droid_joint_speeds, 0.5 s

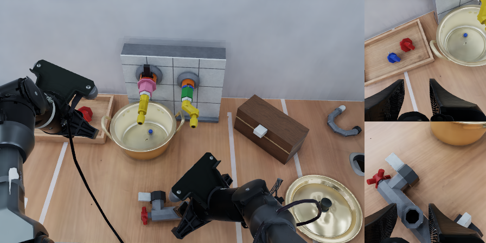R joints 1 64 -13 61 33 -95, 177 -28 55, 35 53 -78, 80 -60 -4, 40. L joints 18 67 -51 -12 48 45, 282 221 187, 54 3 -84, -27 -94 -21, 33. Camera -133 -41 702, 64 4 -77, 6 -100 0

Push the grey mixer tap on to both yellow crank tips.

[-0.01, -0.01, 0.00, 0.01, 0.00, -0.01, 1.00, 0.00, 0.00, 0.00, 0.00, 0.00, 0.00, 0.63]
